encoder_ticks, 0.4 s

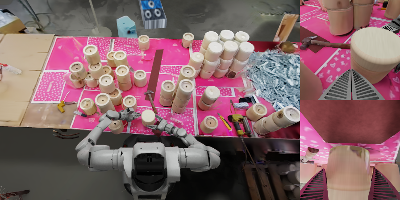R joints -67 -40 -52 -71 -157 -21 -17, 439 -22 64, 53 73 -42, -82 56 -5, 118. L joints 58 40 39 -78 -13 9 -41, 491 79 69, 30 -66 -68, -91 -41 -1, 0. Camera -133 3 1525, 47 -1 -88, -2 -100 0
1282,1598,1461,1239,259,1805,1857,118,2710,2501,2491,1164,1904,2155,1584,0

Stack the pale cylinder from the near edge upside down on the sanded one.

1177,1505,1490,1102,361,1827,1868,120,2727,2550,2460,1098,1879,2187,1572,0
